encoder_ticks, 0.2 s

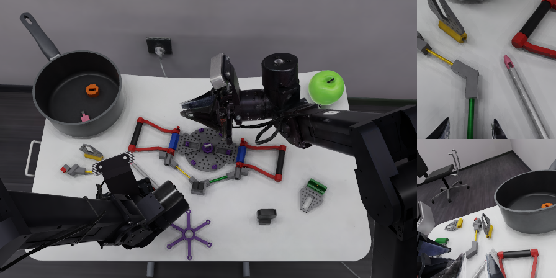R joints 21 122 67 30 -67 -5, 389 14 174, 0 99 -16, 94 -5 -33, 16. L joints -52 104 42 -16 -46 -70, 272 148 49, 61 32 -72, 41 -91 -6, 31. Camera 19 -13 841, 42 -2 -91, 0 -100 2
2292,3432,2815,2391,1287,1990,16,1456,3231,2526,1866,1528,1251,31

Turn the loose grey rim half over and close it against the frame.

2292,3432,2815,2391,1287,1990,17,1490,3267,2508,1950,1510,1297,32
